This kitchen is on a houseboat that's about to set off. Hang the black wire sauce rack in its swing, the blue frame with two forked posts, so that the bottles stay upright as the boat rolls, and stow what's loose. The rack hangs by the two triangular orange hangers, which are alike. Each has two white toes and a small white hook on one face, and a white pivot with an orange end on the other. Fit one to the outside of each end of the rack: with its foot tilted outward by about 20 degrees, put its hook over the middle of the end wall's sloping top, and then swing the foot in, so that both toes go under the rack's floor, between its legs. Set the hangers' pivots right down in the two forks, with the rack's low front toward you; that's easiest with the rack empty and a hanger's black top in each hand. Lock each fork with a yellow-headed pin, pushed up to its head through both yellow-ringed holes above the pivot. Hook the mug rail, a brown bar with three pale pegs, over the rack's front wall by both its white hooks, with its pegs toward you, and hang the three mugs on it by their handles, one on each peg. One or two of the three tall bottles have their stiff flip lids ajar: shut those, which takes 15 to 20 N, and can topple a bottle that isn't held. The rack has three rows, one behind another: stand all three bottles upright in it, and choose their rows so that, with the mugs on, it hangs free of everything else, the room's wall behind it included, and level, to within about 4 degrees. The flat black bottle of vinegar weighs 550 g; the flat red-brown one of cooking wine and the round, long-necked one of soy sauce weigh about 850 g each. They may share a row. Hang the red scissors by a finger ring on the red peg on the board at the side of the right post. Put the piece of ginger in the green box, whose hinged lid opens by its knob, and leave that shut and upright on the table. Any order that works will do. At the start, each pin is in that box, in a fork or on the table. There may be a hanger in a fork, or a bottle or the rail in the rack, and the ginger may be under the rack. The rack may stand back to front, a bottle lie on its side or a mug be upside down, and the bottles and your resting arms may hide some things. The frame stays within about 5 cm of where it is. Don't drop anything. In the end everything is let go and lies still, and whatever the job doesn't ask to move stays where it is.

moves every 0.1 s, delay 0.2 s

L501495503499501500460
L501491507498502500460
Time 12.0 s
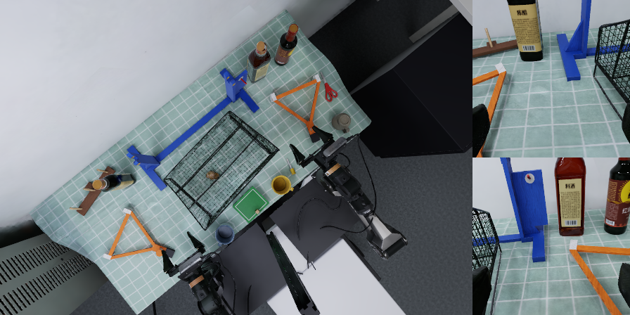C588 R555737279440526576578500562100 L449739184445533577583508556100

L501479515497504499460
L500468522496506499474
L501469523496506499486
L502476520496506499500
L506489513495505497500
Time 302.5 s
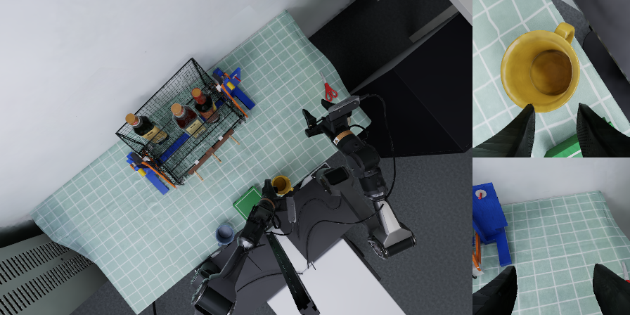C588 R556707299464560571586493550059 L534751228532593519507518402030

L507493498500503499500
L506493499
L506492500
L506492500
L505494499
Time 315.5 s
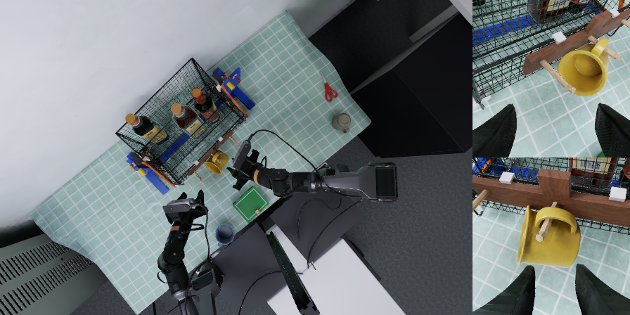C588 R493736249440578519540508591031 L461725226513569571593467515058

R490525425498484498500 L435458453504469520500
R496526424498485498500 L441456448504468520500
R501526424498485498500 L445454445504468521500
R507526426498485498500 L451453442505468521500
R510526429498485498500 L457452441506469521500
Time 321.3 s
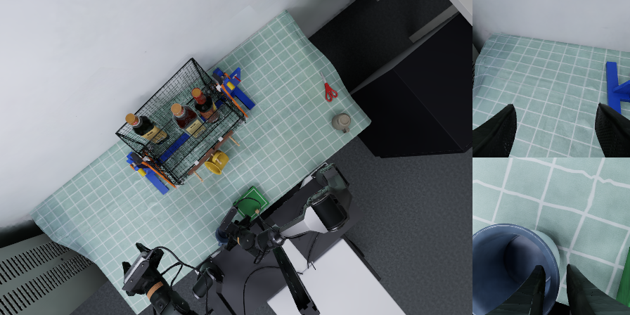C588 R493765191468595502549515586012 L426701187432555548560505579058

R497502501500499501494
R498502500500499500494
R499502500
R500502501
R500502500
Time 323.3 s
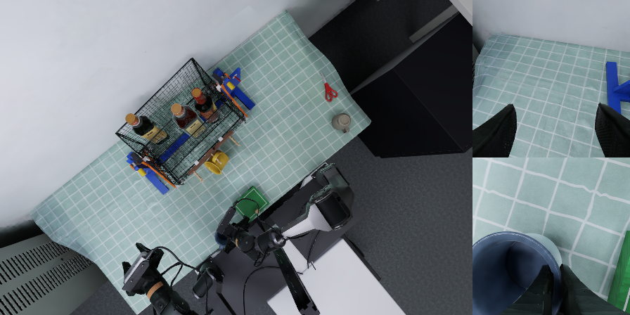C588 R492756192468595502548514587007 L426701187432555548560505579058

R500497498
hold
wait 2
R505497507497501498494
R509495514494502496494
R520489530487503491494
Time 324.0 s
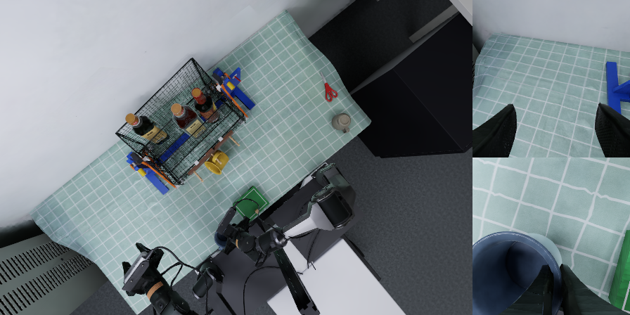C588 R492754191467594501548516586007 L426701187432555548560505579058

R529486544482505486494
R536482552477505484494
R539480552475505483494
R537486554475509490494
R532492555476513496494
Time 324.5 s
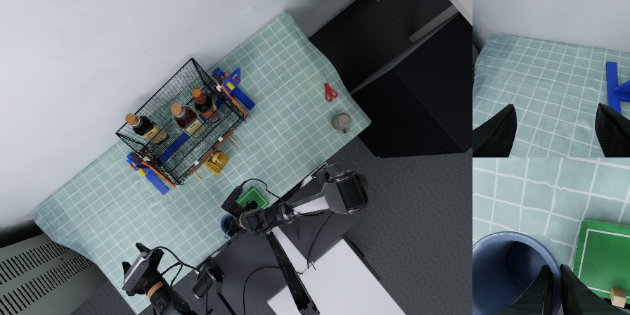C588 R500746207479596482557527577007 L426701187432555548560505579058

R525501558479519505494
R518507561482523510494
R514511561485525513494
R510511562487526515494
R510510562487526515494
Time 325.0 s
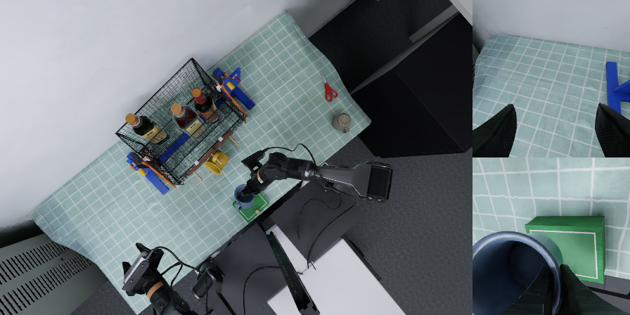C588 R512742232473586458573547550007 L426701187432555548560505579058

R510509562488526515494
R510508561488525515494
R511509560487525514494
R510509546488519511494
R509507533490514509494
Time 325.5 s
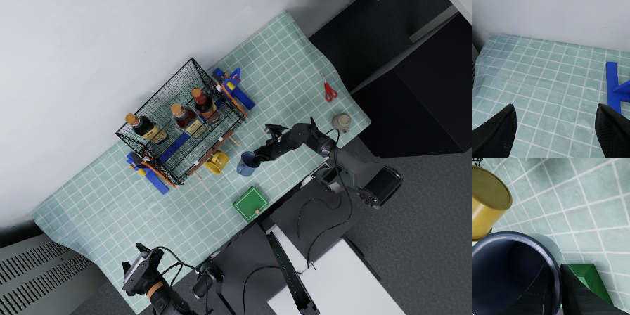C588 R515744260440570462572568512007 L426701187432555548560505579058

R505505515493508505494
R503504503495503502494
R501504497496501500494
R501504496496500500494
R501504496496500500494
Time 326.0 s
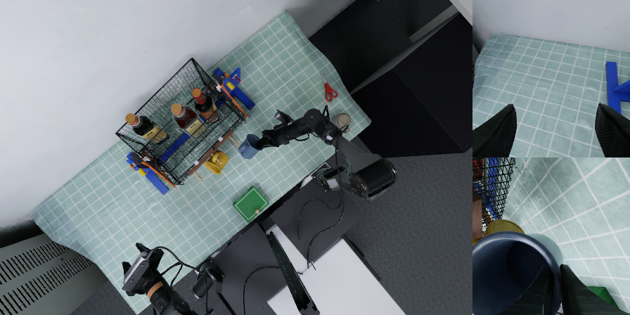C588 R518745272428561468566575495007 L426701187432555548560505579058

R501504496496500500494
R501503496
R501502498
hold
hold
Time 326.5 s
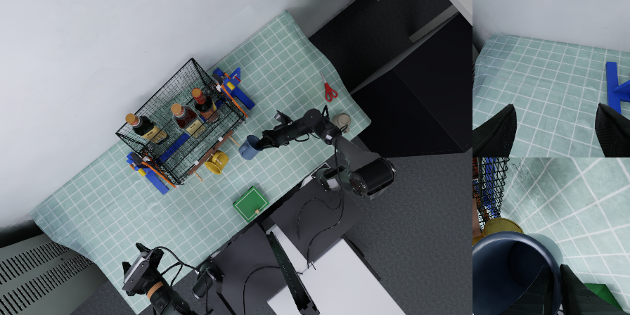C588 R518745272428560466566575493007 L426701187432555548560505579058

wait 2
R499493498501500499494
R499485497502500499494
R496486500
R493491504
R492496506503498499494
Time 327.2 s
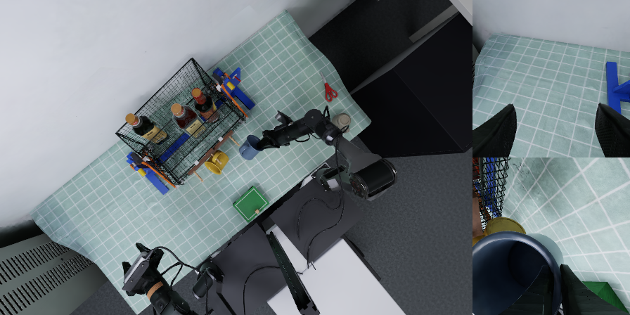C588 R518744271427560467566575491007 L426701187432555548560505579058

R493500506
R493503508
R492505510
R490506513
R488507514
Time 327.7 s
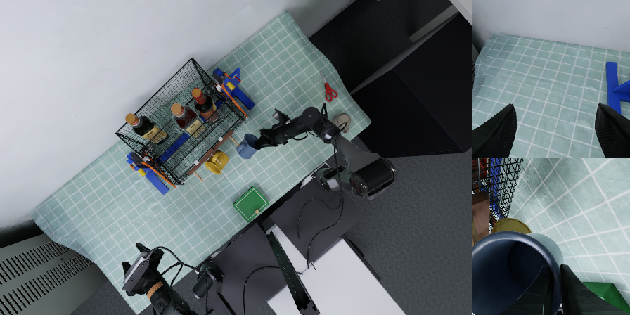C588 R516743273428560466566575492007 L426701187432555548560505579058

R487508513501501503494
R486508511499503506494
R486510504495506513494
R488512498492508517494
R491512494492508516494
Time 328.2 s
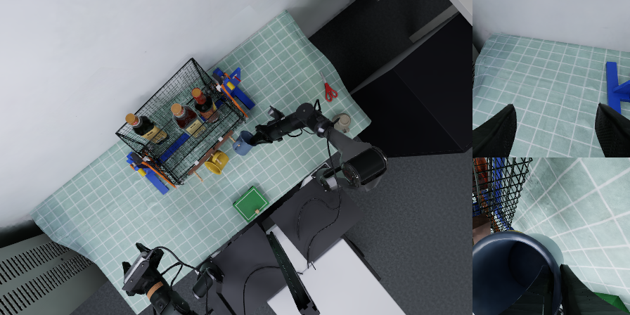C588 R512746276426557465563577490007 L426701187432555548560505579058

R492510494494506513494
R495509496498503507494
R498509498499501503494
R500507499
R501506498
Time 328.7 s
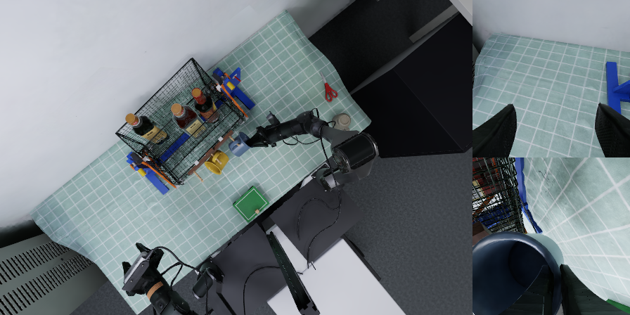C588 R508750274414539468547585477007 L426701187432555548560505579058

R502506498
R502506498
R502506498
R502506498
R502506498
R502505498
R502505498
R502505499
R502505499
R501504500
R501504500
R501502500501500499515
R502501500501500499515
R501500501501500499512
R499493501
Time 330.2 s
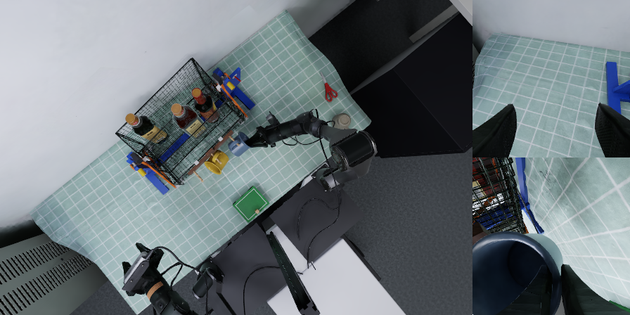C588 R509751274413538468547585477014 L426701187432555548560505579058

R498492501
R499492502
R504489504501501501500
R508486506502501501500
R516483509503502500500
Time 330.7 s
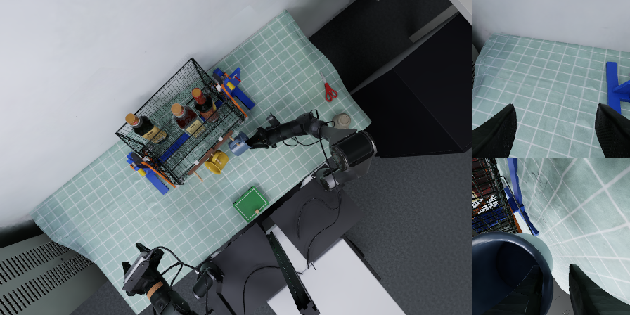C588 R509752274414540468548584476021 L426701187432555548560505579058

R523481511504503499500
R532481515501507496540
R539484520498512493540
R548483528493522491540
R554479535490530490534
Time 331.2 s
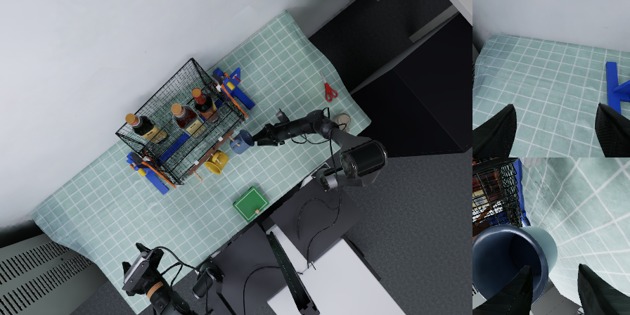C588 R518748278415545474551583476044 L426701187432555548560505579058

R561480535487537489521
R565483531486541488508
R566486524486543489500
R565487519486543491500
R564489512487544492500
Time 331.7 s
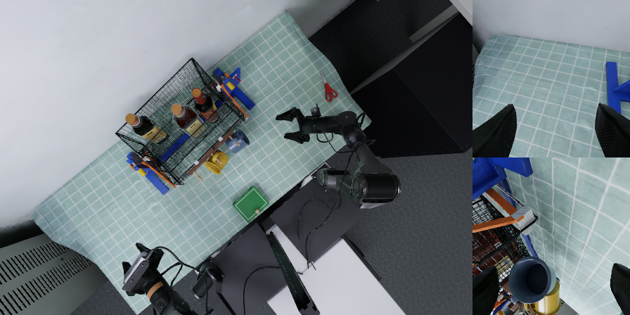C588 R542745293419559506544567440087 L426701187432555548560505579058

R564490507488545493500
R562492503488545494500
R560494501487545496500
R558501502484543499500
R557507504481542502500
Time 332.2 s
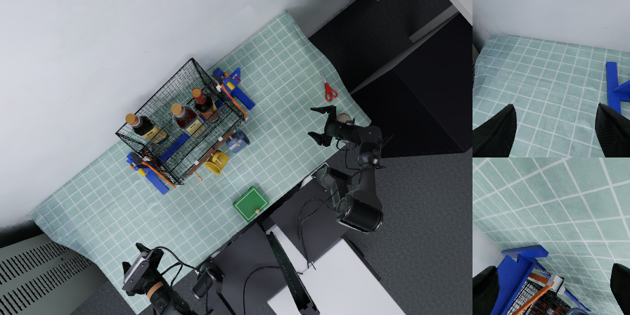C588 R570744299443573538504549413087 L426701187432555548560505579058

R557511506480541504500
R557514508479541505500
R557516505480541506500
R557517503481540506500
R545512501485532505500
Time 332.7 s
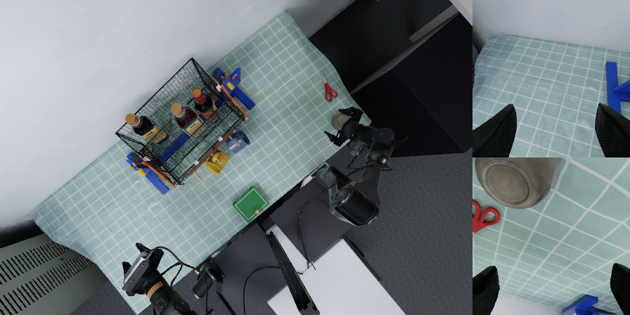C588 R594752300464584541452521415087 L426701187432555548560505579058

R534507501490525503500
R519500502495514502500
R511496503499507501500
R506493504501503500500
R504492504
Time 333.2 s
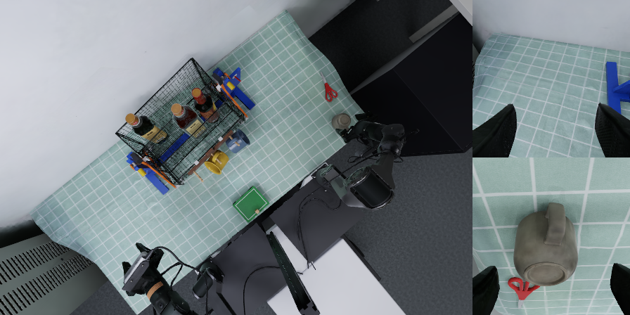C588 R610760299474590535423503436087 L426701187432555548560505579058

R503492505
R503492505
R502493504
R501494502
R499496500
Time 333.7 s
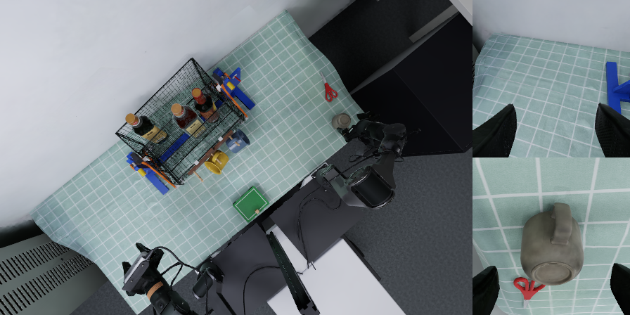C588 R611759300475590536422504437087 L426701187432555548560505579058

R498498499
R498499499
hold
hold
hold
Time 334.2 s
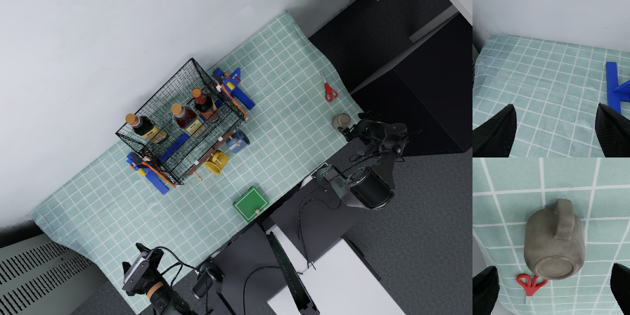C588 R611758300475590536422504437087 L426701187432555548560505579058

hold
R498507502500502500500
R496513505500504501500
R494523508500505501500
R493530512500505501500
R494529511500503500500
R495525510
R498517507
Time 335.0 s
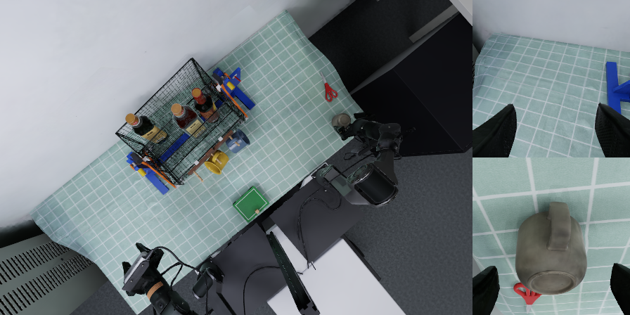C588 R610764302475589537419502441087 L426701187432555548560505579058

R498511504
R499507501
R498506500
R498505499499500500460
R498505499499500500460
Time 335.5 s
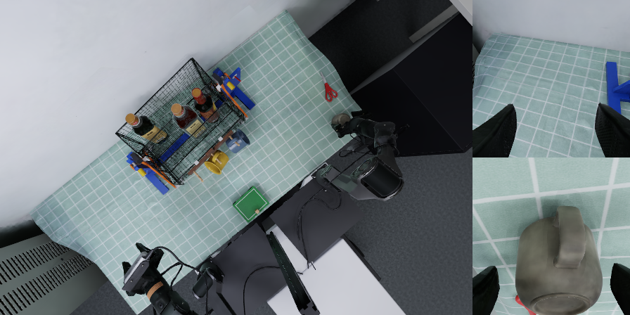C588 R609768304477589538418503442087 L426701187432555548560505579058

R499505499499500500460
R499504499499500500460
R499504499499500500460
R498504498499500500460
R498503498
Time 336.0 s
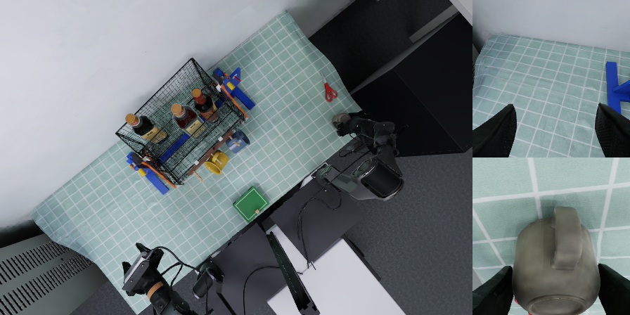C588 R609769304477589538419504442063 L426701187432555548560505579058

R498503498
R498504498
R498504498
R498500498
R498497498
R498484498
R500470499
R500464499
R500465500
R500477500
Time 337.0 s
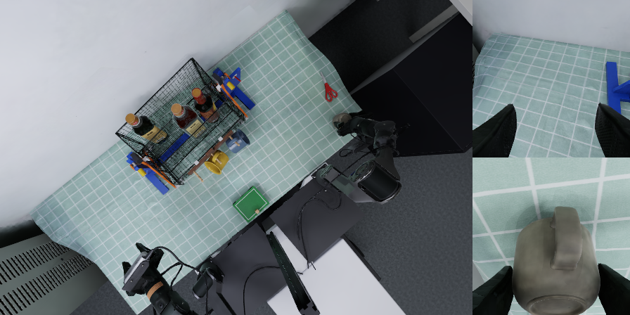C588 R609765304477590538418503443063 L426701187432555548560505579058

R501486500
R502491501
R502493501
R502493501
R502493501
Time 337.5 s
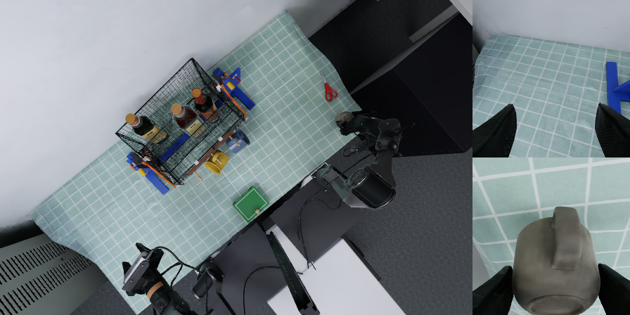C588 R608759304476590537418502442063 L426701187432555548560505579058

R502494501
R501496501
hold
hold
hold
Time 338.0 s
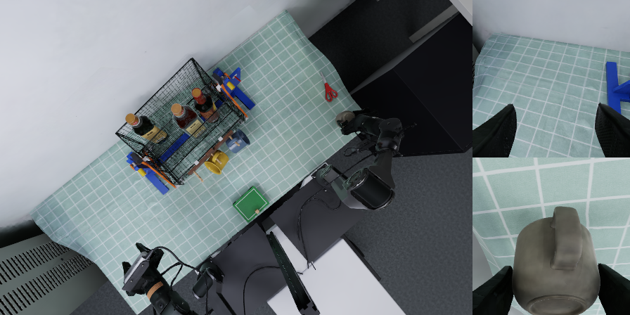C588 R608757304477590537419503442063 L426701187432555548560505579058

hold
R498501503501495497490
R497502505502490493490
R493502510505480486490
R491503515508471479490
R487502519511465474490
R484502520512462473490
R480499521514461473490
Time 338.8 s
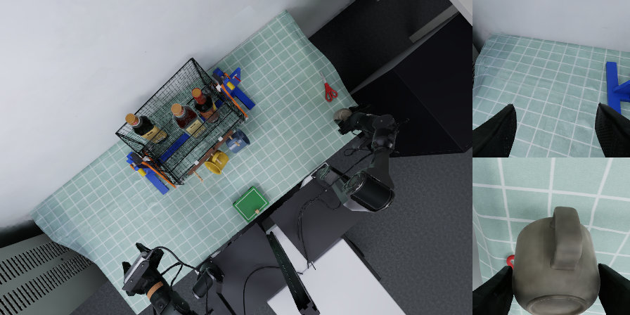C588 R604757307480591537436517425063 L426701187432555548560505579058

R478496523515460473490
R474493523517460474490
R471490523518460474490
R466487522520460475490
R463484521521461476490
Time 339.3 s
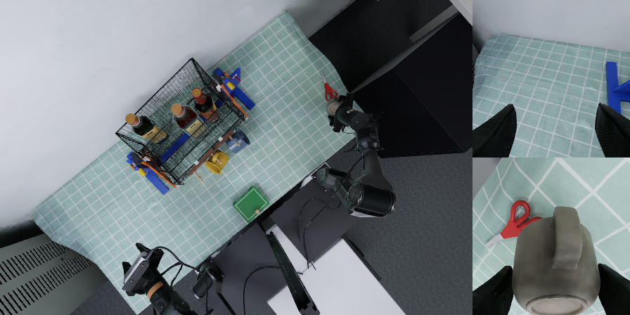C588 R590755316488588547501547412063 L426701187432555548560505579058

R458481519522461477490
R454478517524461478490
R449476513526461479490
R446473509527460480490
R442471503529461482490
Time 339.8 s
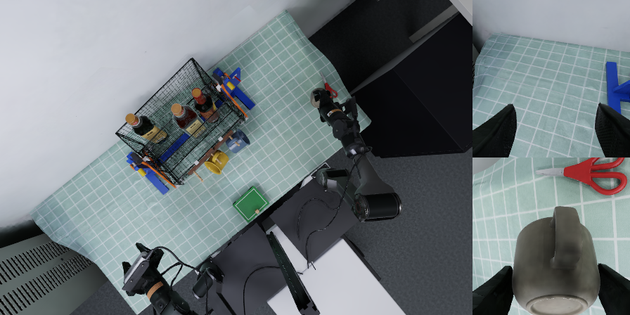C588 R572749320483578560554559439063 L426701187432555548560505579058

R439468498530461483490
R436466491531461486490
R435464485532461487490
R434462476534462490490
R435460469535462492490
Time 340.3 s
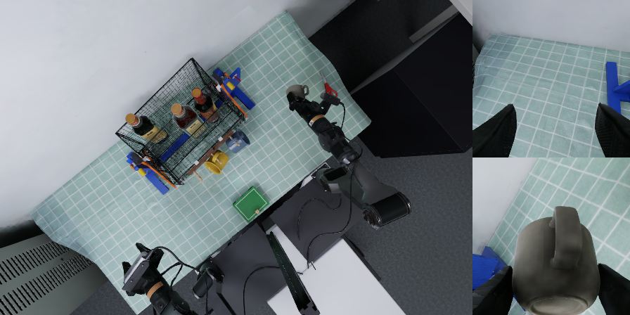C588 R548740316462561569584554500063 L426701187432555548560505579058

R438459460535464495490 L506502507502503497473
R440458454535465497490 L511504515504506495473
R445458447535466500490 L526506532508513488485
R450458442535466503490 L539508545511518483500
R458458436534467506490 L553508553513522478500
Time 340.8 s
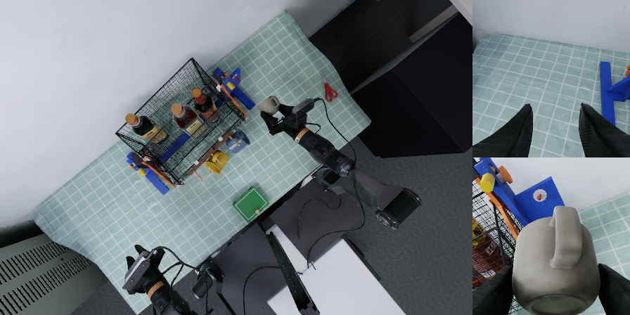C588 R523728300431539561572532561063 L427701189435555552563501578033

R462458431533468507490 L560507555513523475500
R471458426532469510490 L566503550512524473500
R477459424531470512490 L569499546511524472500
R486460421529471515490 L574495540510524472500
R493461420528472517490 L577492535509524471500
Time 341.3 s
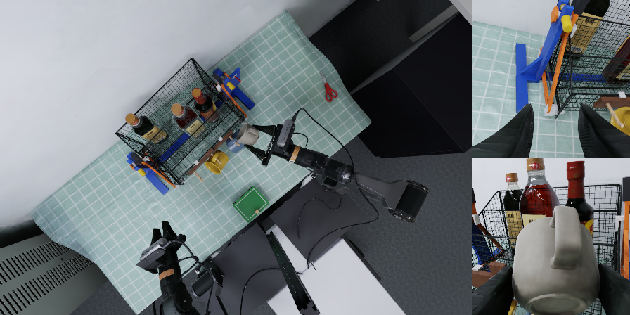C588 R507716273407515534534501594063 L447703207471557577578467553032

R502462421526473519490 L579487527508524471500
R509463423524474520490 L580484522507524470500
R512469439518480517490 L578481515505524470500
R512475454513485514490 L577478509504524471500
R509484475507492510490 L561481504502519477500
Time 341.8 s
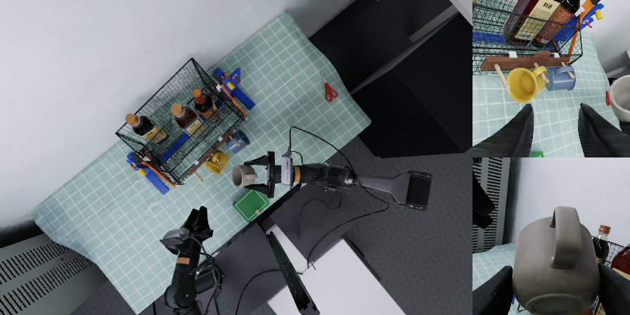C588 R506705242400492496499471596063 L476699219519548586570432522032

R506489487504496507490 L546484501502515482500
R504492494502498505490 L526491501500509490500
R504493496501498505490 L514495501500505495500
R503493497500498505490 L508499500499503498500
R503493497500499505490 L505500501
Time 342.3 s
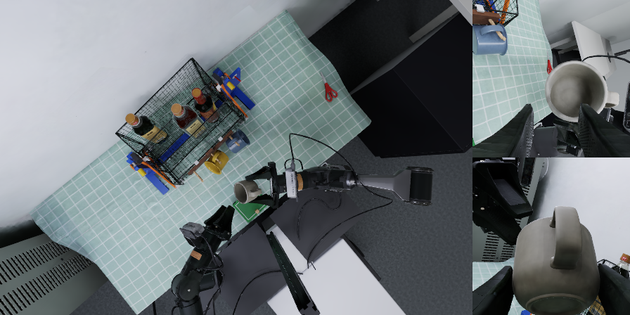C588 R507702234402486486492463592063 L493693220547536581553415507032

R502494498500499503490 L504499501
R501498501 L504499501
L503499501
L503500500
hold
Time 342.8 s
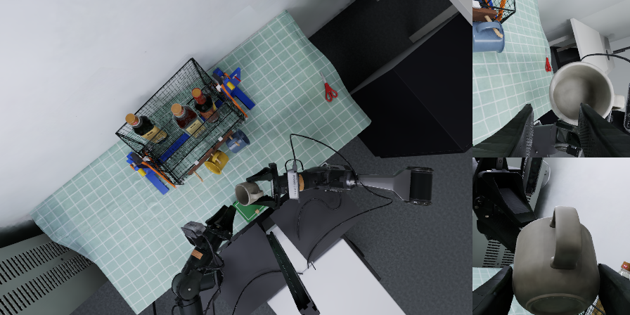C588 R508700233403482484492461592063 L494693220548536580552415507032

hold
hold
hold
hold
L502503505500501501500
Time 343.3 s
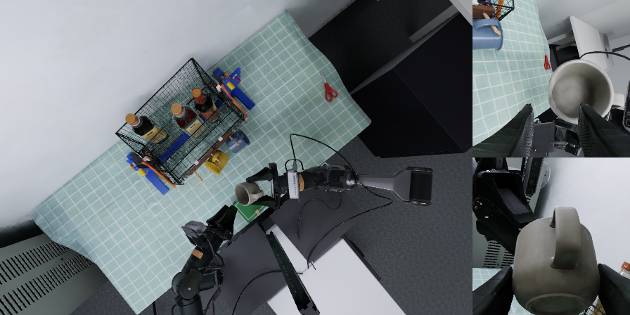C588 R508700233403482484492462592063 L495693220549536580552415507032

L505507510
L509512518501501502500
L511514525
L509514524
L507514521
